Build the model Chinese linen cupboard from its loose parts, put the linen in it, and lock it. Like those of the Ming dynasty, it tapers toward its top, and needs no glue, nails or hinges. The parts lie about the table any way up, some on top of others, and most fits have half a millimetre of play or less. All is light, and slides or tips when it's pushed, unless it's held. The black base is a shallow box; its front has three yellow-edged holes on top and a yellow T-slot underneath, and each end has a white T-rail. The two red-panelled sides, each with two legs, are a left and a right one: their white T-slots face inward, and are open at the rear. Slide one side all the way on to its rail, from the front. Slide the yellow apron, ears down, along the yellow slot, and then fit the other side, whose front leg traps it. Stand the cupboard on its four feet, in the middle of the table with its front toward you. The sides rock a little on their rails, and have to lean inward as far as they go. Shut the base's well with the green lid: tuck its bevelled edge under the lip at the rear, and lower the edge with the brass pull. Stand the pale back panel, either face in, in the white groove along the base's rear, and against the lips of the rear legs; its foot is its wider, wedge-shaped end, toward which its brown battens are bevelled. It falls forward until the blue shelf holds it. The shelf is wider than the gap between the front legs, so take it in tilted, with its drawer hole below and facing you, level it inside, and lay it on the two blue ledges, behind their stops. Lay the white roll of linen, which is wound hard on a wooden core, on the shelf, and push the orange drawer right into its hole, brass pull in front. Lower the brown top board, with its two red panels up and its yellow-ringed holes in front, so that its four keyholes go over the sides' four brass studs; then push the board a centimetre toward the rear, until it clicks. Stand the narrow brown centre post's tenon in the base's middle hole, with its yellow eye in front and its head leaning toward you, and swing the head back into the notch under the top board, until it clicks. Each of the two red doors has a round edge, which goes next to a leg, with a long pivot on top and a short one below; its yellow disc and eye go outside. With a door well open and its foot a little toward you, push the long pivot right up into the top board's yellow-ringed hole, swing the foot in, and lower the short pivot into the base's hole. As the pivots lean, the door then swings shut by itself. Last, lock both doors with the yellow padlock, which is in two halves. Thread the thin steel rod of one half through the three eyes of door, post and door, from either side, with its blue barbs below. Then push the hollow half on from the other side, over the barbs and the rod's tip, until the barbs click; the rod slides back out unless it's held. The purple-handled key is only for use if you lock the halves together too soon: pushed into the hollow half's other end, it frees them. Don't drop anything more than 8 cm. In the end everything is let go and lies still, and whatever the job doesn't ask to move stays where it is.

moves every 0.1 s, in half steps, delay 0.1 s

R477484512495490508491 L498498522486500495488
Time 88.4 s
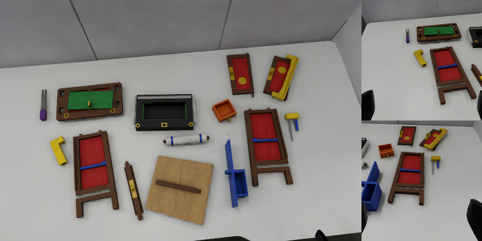C568 R574630249487551585599502514100 L425624235491552585600506506100

R456466524491480513491 L496494542473498490488
R458466522493480513495 L497492540477498490494
R451458530495480516487 L498490550479498490487
R445456537490478517487 L499496558477498488487
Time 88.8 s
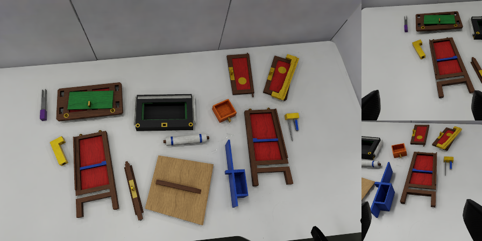C568 R569627252477554581597508522089 L425624239492563577600503507085

R447458538490480517493 L499498556479498490493
R444456543490480519486 L499504560479496490487
R440458547490480521486 L498510566477496490488
R442460549490480521492 L500512566477496492494
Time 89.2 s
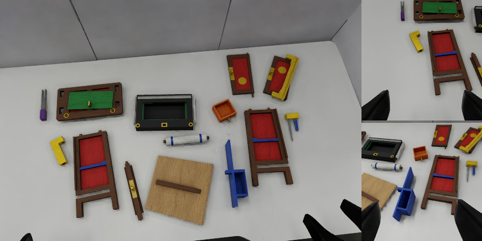C568 R560621257463557574593519532070 L424625247495574567600499509067

R439464553490482521486 L502520566477498492487
R437466557488484521487 L504528569477496492488
R435468561488486521493 L504532571477496492494
R434474563486488521487 L506540571476496494487
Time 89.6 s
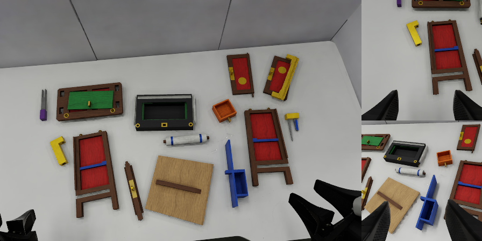C568 R552617264451557566587529539055 L424629256497583555599497511053

R432480564486490523487 L506548569474496494487
R434484565486490521493 L508554567474496494493
R432490564486490521500 L509560563476496496494
R432496564486492519500 L511566561476496496494
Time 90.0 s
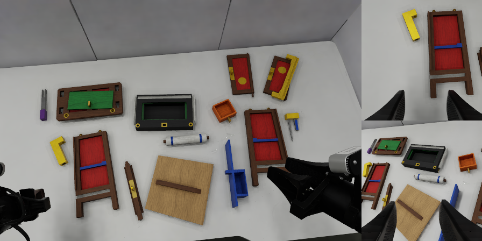C568 R540615275440557556580544541042 L424639267499592538599495515038

R432500564484494519500 L511568557476496496500
R434506563485496517500 L511570553478496498500
R434514563485496515500 L512576547478498498500
R437514559487496515500 L512576543478498498500
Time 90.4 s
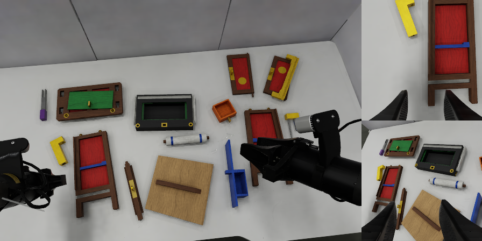C568 R529617286433557547574555538042 L426651275500597523598496518034

R445516552489498513500 L513578537480498500500
R454516542491500509500 L514574529482496500500
R461514535493500507500 L512566525484496501500
R467510529496500506500 L510556521488498499500
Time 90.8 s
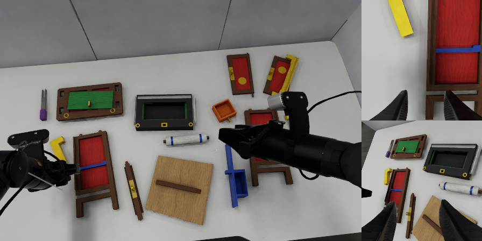C568 R521621293429556542570562534042 L427663280500599510598498520034

R480504520 L511546517490500499500
R489498511 L509538513494500499500
R494496505 L509530511494500499500
R494496505 L509524509
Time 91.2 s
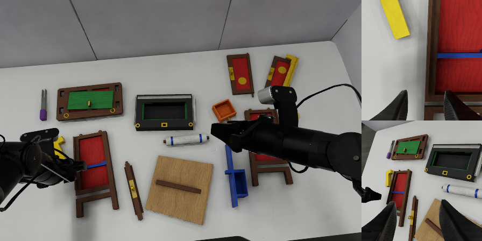C568 R518622296428556542569564533042 L427671281500600504598499521034

R496496506 L509522509496500500500
R496496506 L509522509
R498496504 L507522509496498500500
L507520509
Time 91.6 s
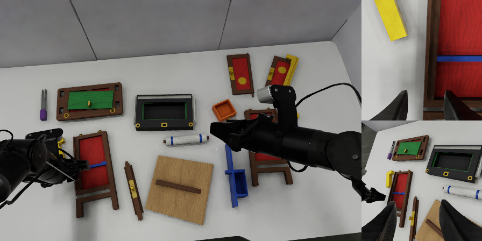C568 R518622296428556542569564533042 L428674282500600501598500521034

L507514507
L507510507
L505506506
L506504504
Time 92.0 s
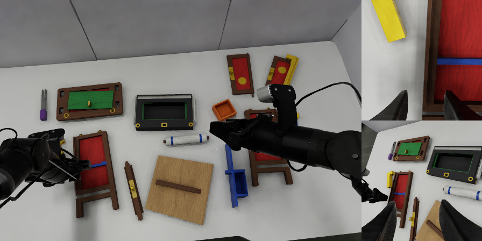C568 R518622296428555542569564534042 L428676282500600500598500522034

L506504504
L506504504
L504504504
L504502502
hold
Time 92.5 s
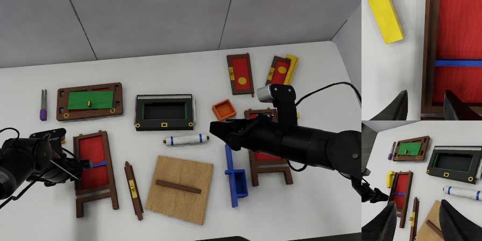C568 R518622296428555542569564534042 L429676283500600500598500522034

hold
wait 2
L500516498498500500500
L498528496
L499534494496500502500
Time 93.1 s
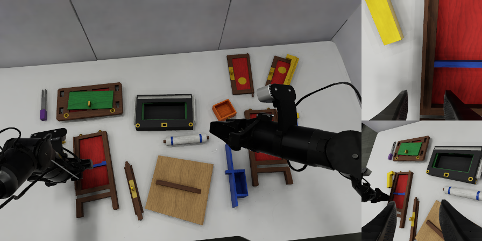C568 R518622296428555542569564534042 L429677283500600500598500522034

L499524492
L499522490
L499522490
L499524490
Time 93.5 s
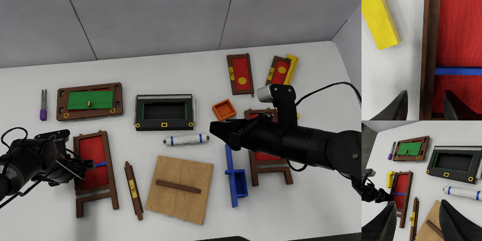C568 R518622296428555542569564534042 L429680283500600500598500522034

L499520490
L499518492
L499518494
L498520496500502500500
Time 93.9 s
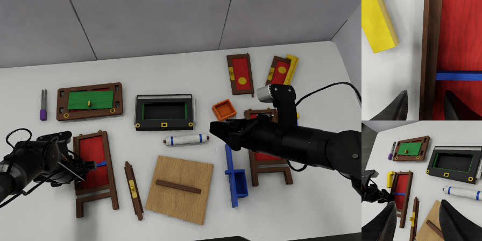C568 R518622296428555542569564534042 L429683283500600500598500522034

L499516494
L499510492
L499506490
L499504490
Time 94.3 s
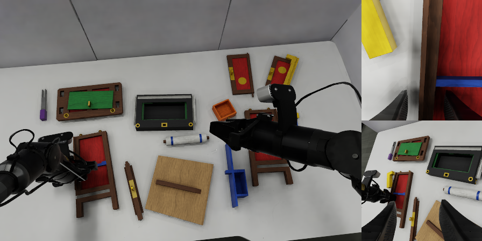C568 R518622296428555542569564534042 L429685284500600501598500522034

L499504490
L499502492
L499502492
L499502492
L499502494
L499502494
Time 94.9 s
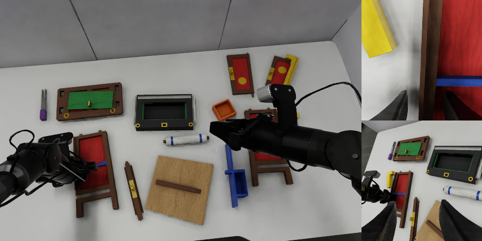C568 R518622296428555542569564534042 L429686284500600501598500522034

L499502494
L499502494
L499502494
L500502496
hold
R490508505 L498502496498500500466
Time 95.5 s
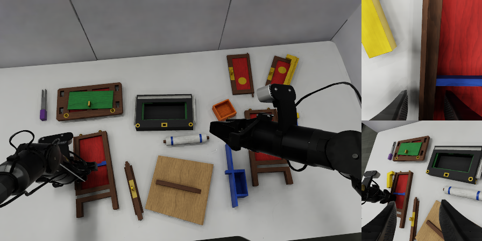C568 R518622296428555542569564534042 L429686284500600501598500522034

R477518512 L498502496498500500466
R481516510 L498502498498500500481
R489508509 L500502500498496500487
R498502504 L500502500498496500487
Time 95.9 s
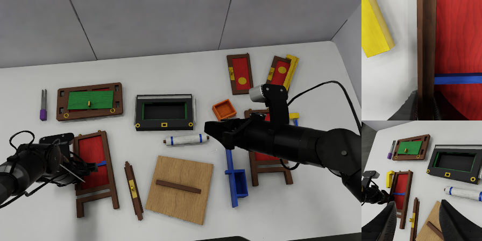C568 R515624297428556541569564533042 L429686283500600501598500519014

R498500502 L500502498498496500487
L500480502
L500458504500496500490
L509438511502500496490
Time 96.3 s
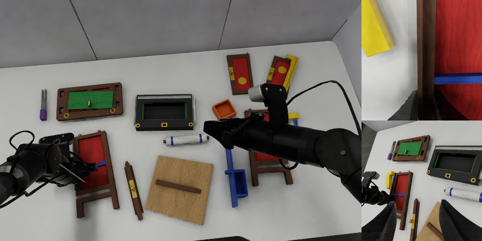C568 R515624298428555541569564534042 L429685283500600500598500520014

L520422526509506493490
L542424554519514488490
L562434570524520480490
L567448566524520480490
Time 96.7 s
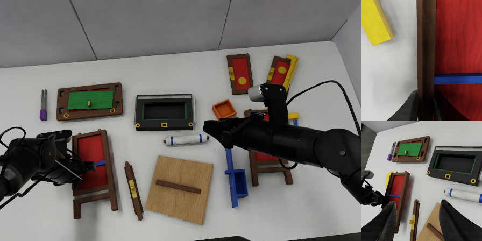C568 R515624298428555542569564534042 L430679282501600498598499517014

L573450566524520478490
L574448569526522478490
L569450566524520480490
L573450566526522478490
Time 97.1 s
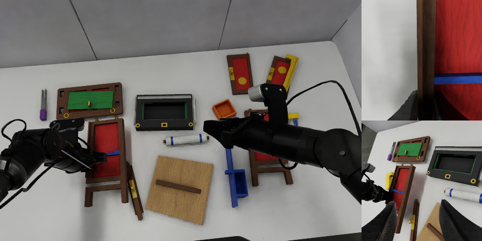C568 R515624298428555542569564534042 L441674290513599506599486504014

L577450565526522478490
L571452560524520480490
L575448561526520480490
L577442561528520478490
